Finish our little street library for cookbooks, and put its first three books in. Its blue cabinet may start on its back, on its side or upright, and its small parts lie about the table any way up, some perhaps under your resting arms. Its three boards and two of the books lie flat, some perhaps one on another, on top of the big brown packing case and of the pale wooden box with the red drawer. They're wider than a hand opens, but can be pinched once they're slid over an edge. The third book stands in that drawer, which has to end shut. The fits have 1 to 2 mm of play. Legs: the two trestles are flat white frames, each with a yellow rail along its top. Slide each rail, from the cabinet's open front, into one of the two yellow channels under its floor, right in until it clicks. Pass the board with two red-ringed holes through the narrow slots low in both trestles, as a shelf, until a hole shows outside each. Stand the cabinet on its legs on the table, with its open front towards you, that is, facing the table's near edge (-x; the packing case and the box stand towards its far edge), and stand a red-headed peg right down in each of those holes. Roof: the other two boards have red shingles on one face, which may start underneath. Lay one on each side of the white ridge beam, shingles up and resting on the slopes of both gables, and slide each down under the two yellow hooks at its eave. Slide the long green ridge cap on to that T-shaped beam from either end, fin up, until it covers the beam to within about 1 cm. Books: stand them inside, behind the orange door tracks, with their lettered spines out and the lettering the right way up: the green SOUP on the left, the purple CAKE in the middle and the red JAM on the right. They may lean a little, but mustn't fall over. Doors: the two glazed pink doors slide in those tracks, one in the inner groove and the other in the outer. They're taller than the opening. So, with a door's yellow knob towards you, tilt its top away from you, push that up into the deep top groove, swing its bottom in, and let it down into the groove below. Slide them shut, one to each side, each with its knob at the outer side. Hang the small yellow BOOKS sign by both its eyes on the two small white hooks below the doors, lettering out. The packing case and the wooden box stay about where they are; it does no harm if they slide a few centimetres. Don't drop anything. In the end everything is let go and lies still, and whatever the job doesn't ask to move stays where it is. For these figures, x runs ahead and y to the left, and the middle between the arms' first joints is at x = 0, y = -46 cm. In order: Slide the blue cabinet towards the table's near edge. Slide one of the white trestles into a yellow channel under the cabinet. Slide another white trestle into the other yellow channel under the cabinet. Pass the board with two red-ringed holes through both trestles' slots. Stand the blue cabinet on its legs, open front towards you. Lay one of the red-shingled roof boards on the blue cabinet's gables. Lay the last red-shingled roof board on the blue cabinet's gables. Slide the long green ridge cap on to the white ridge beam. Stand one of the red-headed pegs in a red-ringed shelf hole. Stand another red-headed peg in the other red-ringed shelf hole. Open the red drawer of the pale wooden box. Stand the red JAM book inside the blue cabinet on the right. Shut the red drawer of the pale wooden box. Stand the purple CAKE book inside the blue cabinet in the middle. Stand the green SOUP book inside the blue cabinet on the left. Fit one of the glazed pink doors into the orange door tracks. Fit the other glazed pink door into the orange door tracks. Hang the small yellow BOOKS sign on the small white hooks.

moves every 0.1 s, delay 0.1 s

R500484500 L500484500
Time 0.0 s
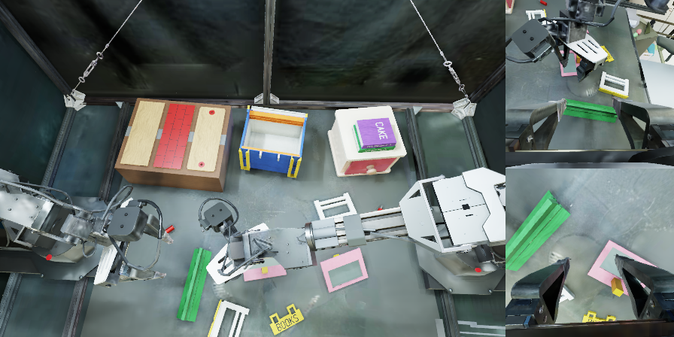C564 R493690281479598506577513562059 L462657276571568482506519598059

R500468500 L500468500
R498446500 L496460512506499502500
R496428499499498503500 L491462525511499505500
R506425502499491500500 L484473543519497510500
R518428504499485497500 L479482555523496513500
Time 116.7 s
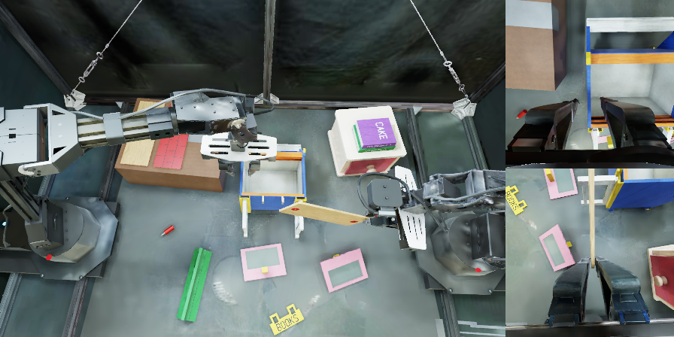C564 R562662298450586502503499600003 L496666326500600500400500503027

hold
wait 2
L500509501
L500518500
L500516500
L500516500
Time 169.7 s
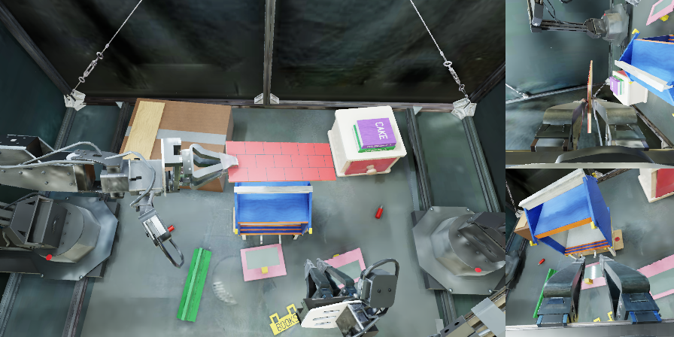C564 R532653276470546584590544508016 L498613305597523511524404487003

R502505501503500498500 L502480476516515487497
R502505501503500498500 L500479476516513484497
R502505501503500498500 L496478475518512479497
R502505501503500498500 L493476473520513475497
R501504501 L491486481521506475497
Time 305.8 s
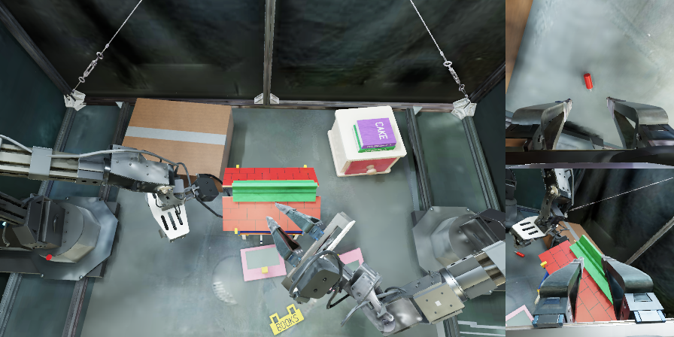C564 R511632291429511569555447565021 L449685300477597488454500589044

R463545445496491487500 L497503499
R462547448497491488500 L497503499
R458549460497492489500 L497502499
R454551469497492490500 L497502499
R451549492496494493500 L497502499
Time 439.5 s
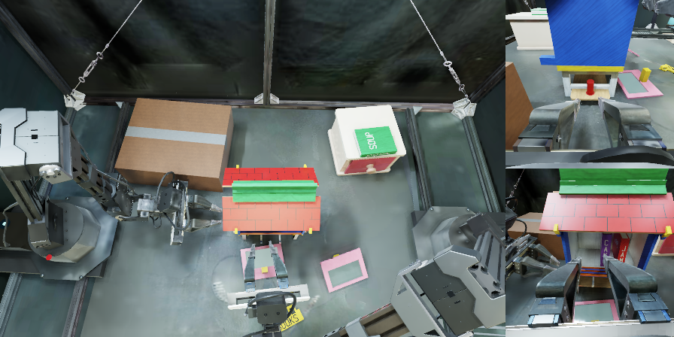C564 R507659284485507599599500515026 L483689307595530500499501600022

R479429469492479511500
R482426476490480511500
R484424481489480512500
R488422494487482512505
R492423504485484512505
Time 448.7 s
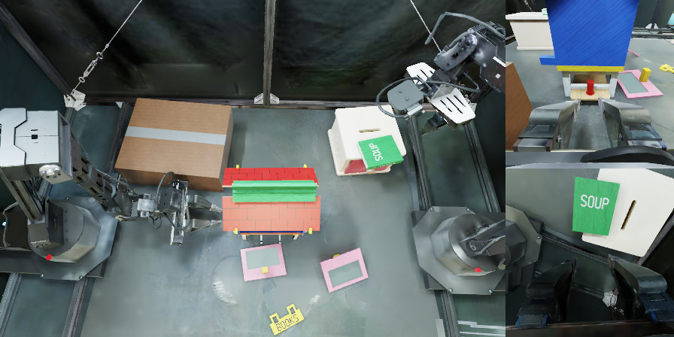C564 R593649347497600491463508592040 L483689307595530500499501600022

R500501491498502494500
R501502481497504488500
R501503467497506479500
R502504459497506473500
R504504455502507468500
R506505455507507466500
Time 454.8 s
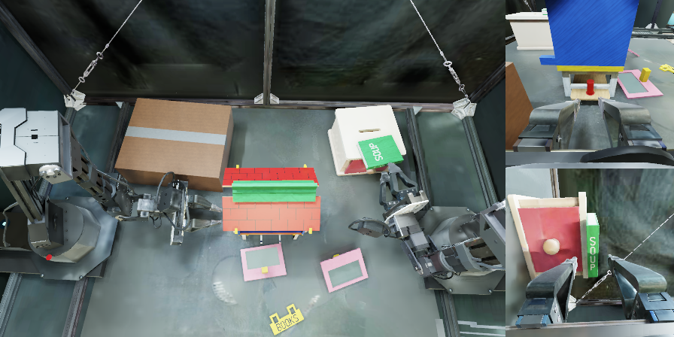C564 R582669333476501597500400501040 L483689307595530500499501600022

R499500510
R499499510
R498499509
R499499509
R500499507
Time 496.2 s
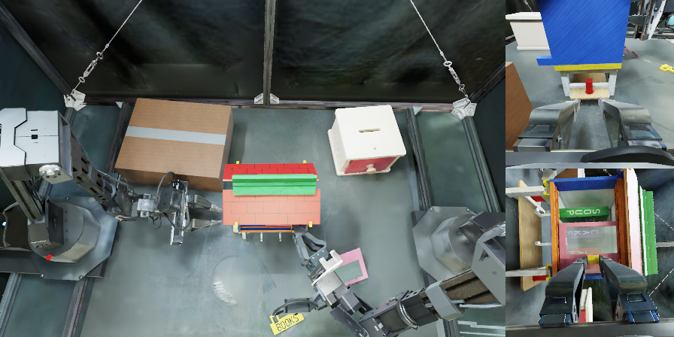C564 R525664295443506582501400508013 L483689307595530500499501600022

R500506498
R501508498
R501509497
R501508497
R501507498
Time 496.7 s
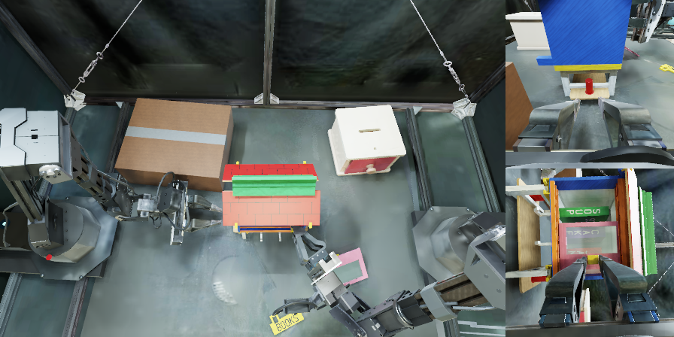C564 R525665295443503582501400504013 L483689307595530500499501600022

R501507498
R501506498
R501506498
R501506498
R501506498
R501506498
R501506498
R501507499
R501506498
R501506498
R501507499
R501506498
R501506498
R501506498
R501507499
R501506498
R501505499
R501505499
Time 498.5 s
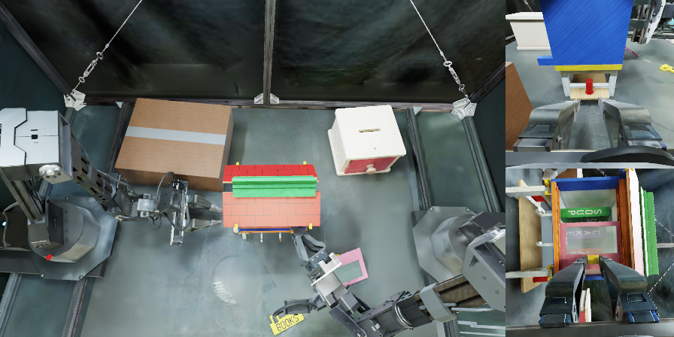C564 R525666295442503582501400504013 L483689307595530500499501600022

R501504499
R501504499
R501504499
R501504499
R501503499
R502501500
R503499501
R505499501
R508499501
R508500500
R506500500
R505500500
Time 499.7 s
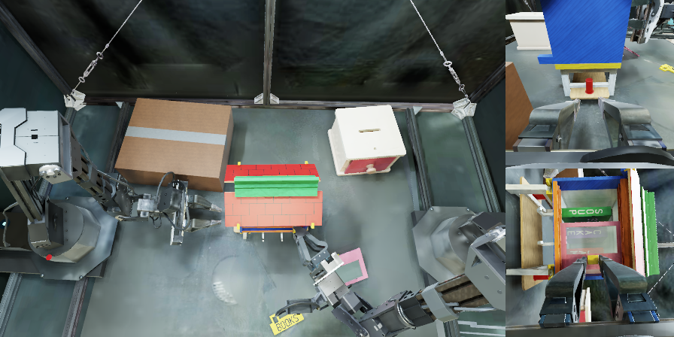C564 R526666295442503582501400504013 L483689307595530500499501600022

R504499500
R504499500
R504500501
R503500500
R503499500
R503499500
R503499500
R503499500
R503499500
R503499500
R503499500
R503499500
R503499500
R503500500
R503500500
R502500499
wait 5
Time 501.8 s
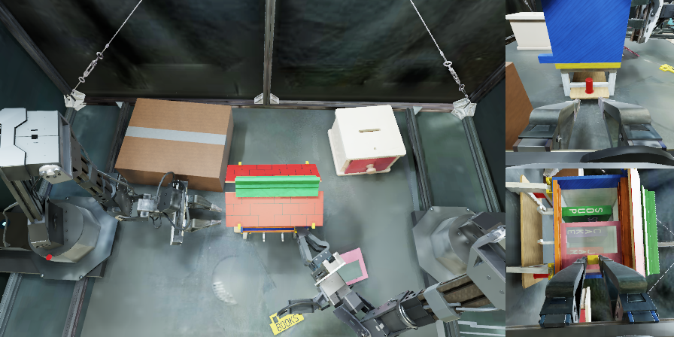C564 R527666295442504582500400505013 L483689307595530500499501600022

hold
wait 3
R502499500
R506499501
R505499501
R502499500
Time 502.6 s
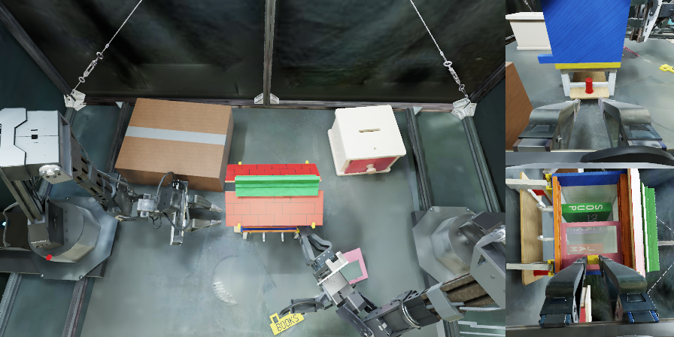C564 R528666295442504582501400505013 L483689307595530500499501600022

hold
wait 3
R500499500500501500514
R500499501500501500512
R500499500500500500509
hold
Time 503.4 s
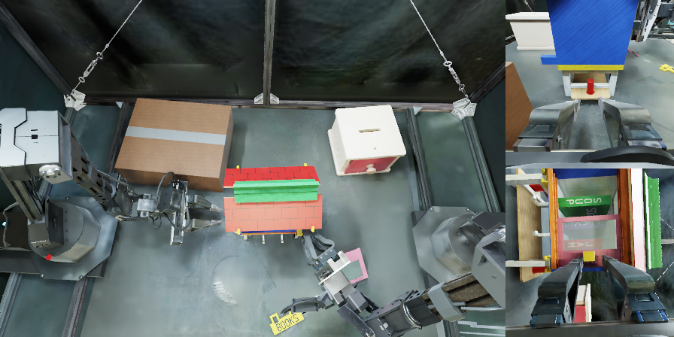C564 R529666296443504582501400505024 L483689307595530500499501600022

R498500499
R498500499
R498501499
R498500499
R498500499
R498501499
R498500499
R498500499
R498500499
R498500499
R498500499
R498500499
R498500499
hold
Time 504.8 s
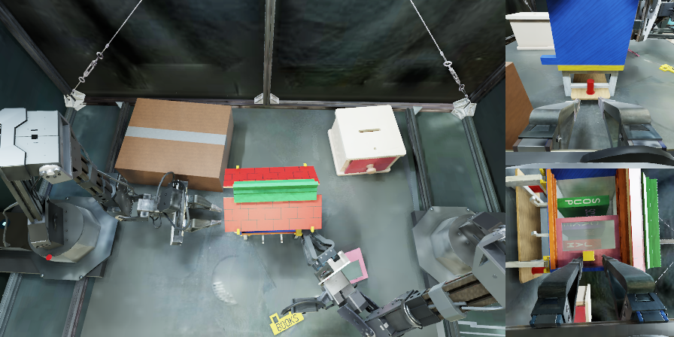C564 R529665296443504582501400505024 L483689307595530500499501600022

hold
R508500488
R517500477
R528494469499501501500
R535489466498501503500
R548482477496507505500
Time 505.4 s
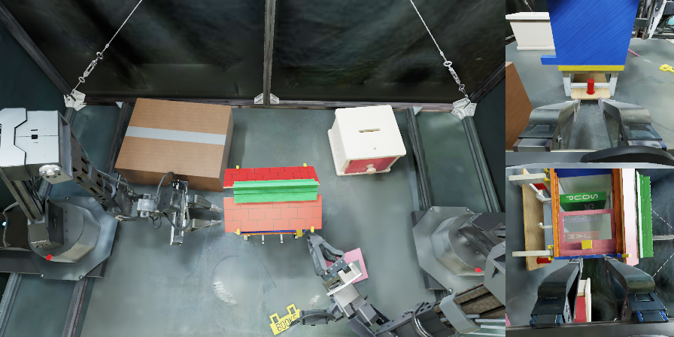C564 R535664289444504583502400506024 L483689307595530500499501600022

R559478488494512507500
R567477504491518507505
R569479514490522507505
R569483525489528506505
R569487529489532505500
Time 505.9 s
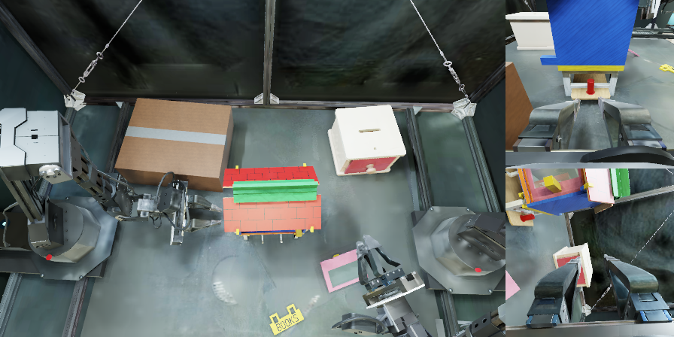C564 R564654289469511595518403517029 L483689307595530500499501600022

R566492529489535503500
R563495528489536502500
R559498523489537502500
R556499518489537502500
R551501511490537502505
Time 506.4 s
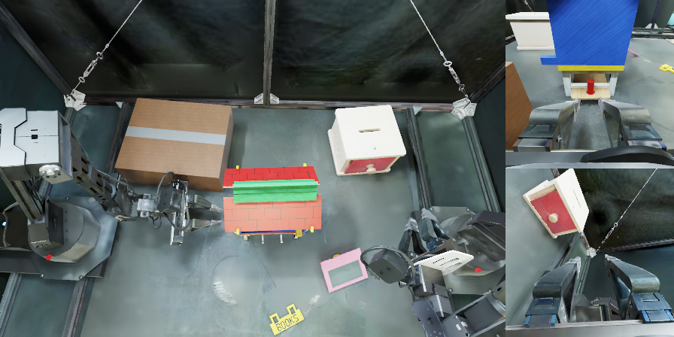C564 R589651299515526595533408520030 L483689307595530500499501600022

R548501506490537502505
R543502500491537503505
R538503495491536503500
R532504490491536503500
R528504486491537503500
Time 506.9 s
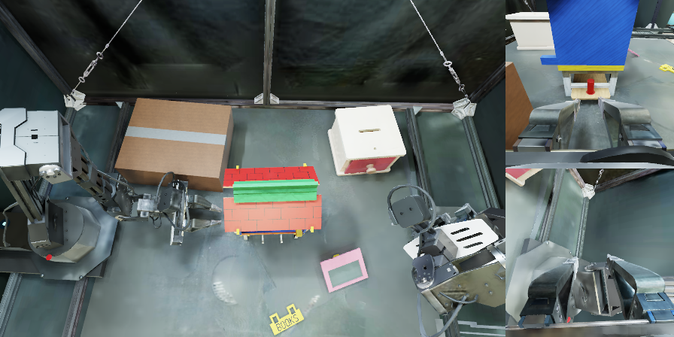C564 R608652300560543567549414511037 L483689307595530500499501600022

R521504482491537504500
R515503479492537504500
R507503478492537504505
R500504477492537505505
R490504477493537507500
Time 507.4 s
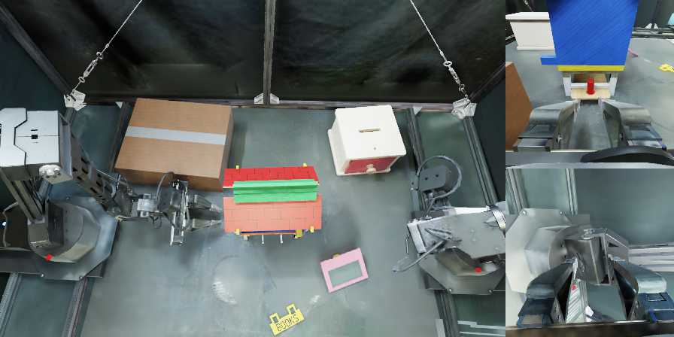C564 R617654291582556514558419488041 L483689307595530500499501600022

R482504478494537508500
R473505481494537508500
R466505484494537508500
R456507490495537507500
R449508495495537507500
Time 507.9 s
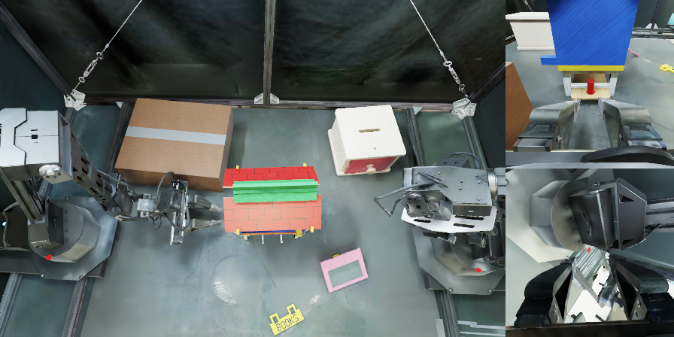C564 R609656284570565470555425464041 L483689307595530500499501600022

R439513503496537507500
R432517509497536507500
R430523513497532505500
R431527515497527503500
R437531513498520502500
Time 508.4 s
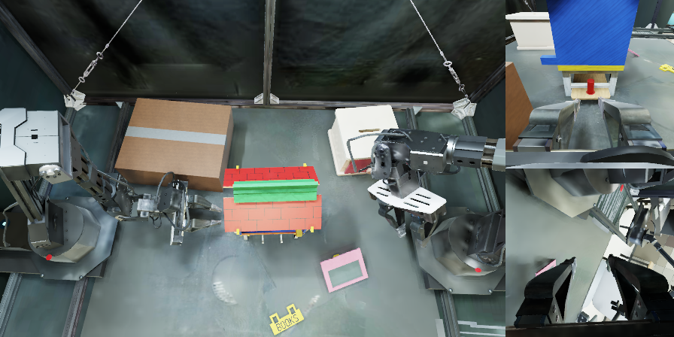C564 R581664288536569437534427440041 L483689307595530500499501600022

R443533511499516501500
R452531507500511501500
R458527506500508501500
R470519502500504501500
R481513499
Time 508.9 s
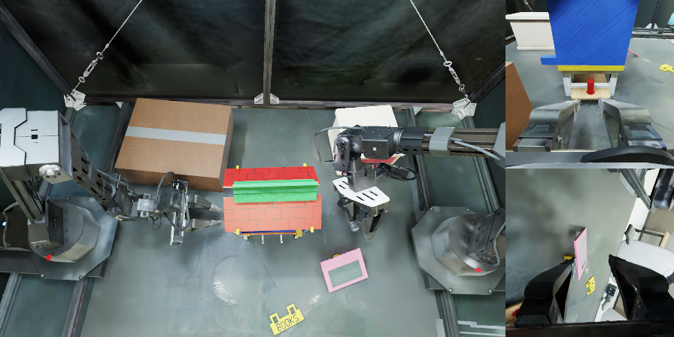C564 R563676292524569432525428435041 L483689307595530500499501600022

R491508496499501499500
R497505495
R498503496
R498503496
R498503497
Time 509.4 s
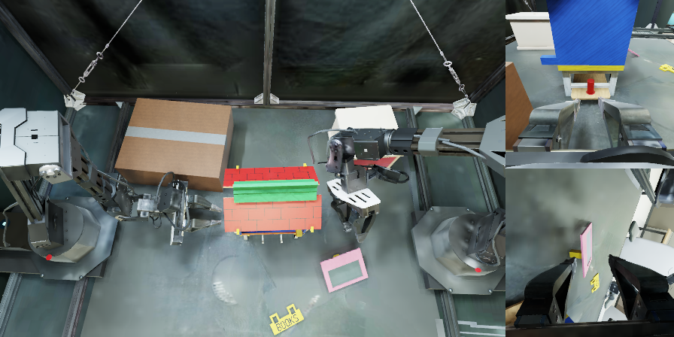C564 R562678292524569432524428435041 L483689307595530500499501600022

R498502496
R499502496
R499502496
R499502496
R498503496
R498503496
R499502497
R499502497
R499502497
R500501497
R500502497
R500502498
R499501498
R499501498
R499501498
R499502497
R500502498
R500502497
R499502497
R499501498
R499501498
R500502498
R502508491
R504514485
R505517482
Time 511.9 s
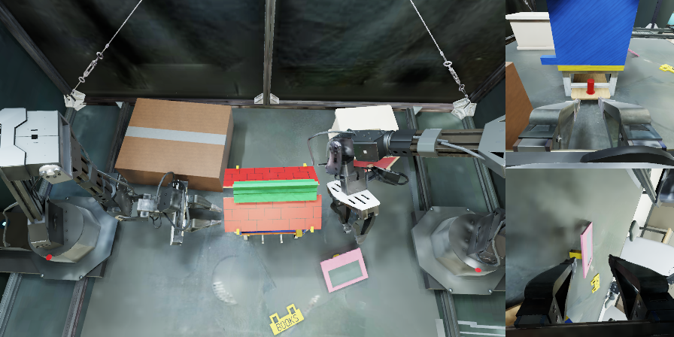C564 R562680290523569432524428435041 L483689307595530500499501600022

R505516482
R504514485
R503509490
R503508491
R503508492498499499500
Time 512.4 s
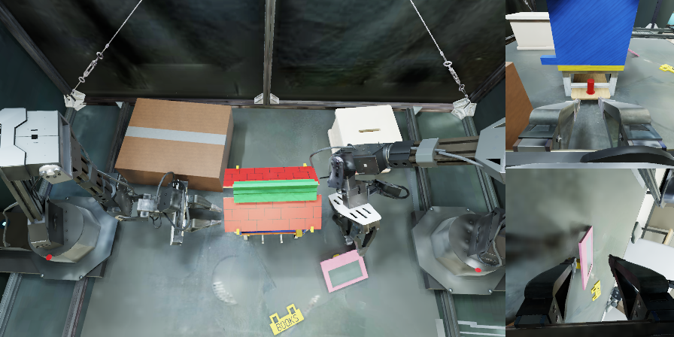C564 R563684285523569432523428435041 L483689307595530500499501600022

R503508491
R503508490
R503508491
R502508491
R502506493
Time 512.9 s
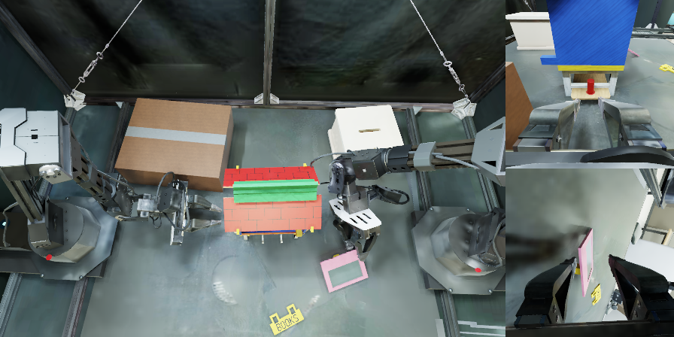C564 R564687283524569432523427435041 L483689307595530500499501600022

R502504495
R502503496
R501502497
R501502497
R501502497
R501502497
R501502497
R501502497
R501502497
R501502497
R501502497
R501502497
R501502497
R501502497
R501501497
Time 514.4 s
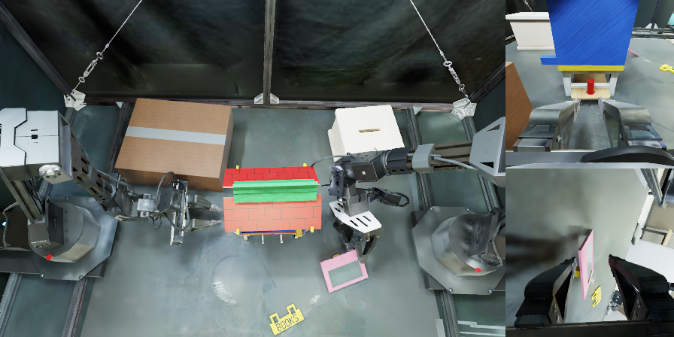C564 R564688282524569431523427436041 L483689307595530500499501600022

hold
hold
hold
hold
R500500500500500500460
R500500500500500500460
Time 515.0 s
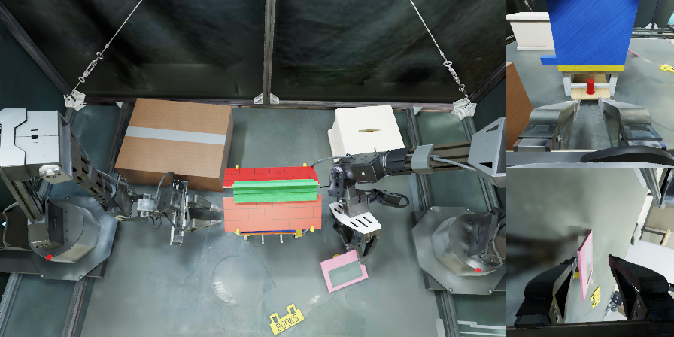C564 R565688282524568431524427436028 L483689307595530500499501600022

R500500500500500500473
R500500500500500500493
hold
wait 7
R500487500 L497490491500503500500
R500473500 L494482482501506501500
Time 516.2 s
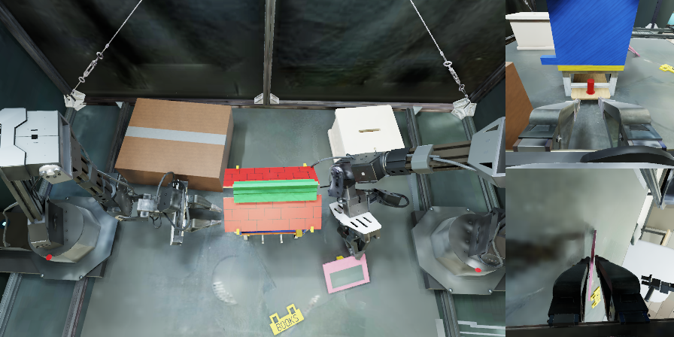C564 R565688282525568431524427436003 L483689306595530500499501600022

R506462502499499502498 L490475470503511502500
R509457504499497505498 L487473461505515503500
R519451507499496509498 L483478455506518506500
R528447508498494513498 L482483453508519508500
R536446505498492515498 L484489453511519510500
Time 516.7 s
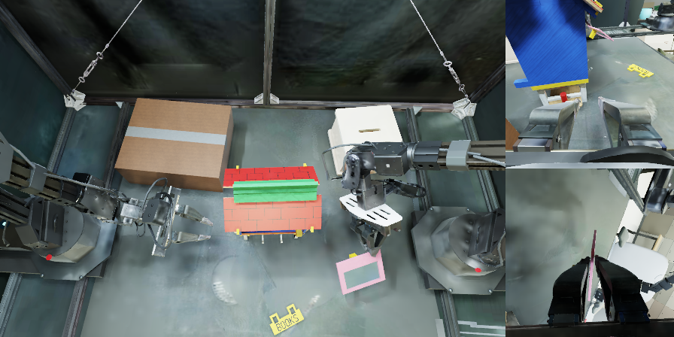C564 R570671282524568431532427439003 L478678293593534485518495598022

R541447502499491515498 L486493455514519512500
R544449497500489516498 L493493460517517513505
R545452494501488517498 L501490467519515513505
R543455490502485519498 L509485473520511512500
R540456488503483521498 L514480478522508510500
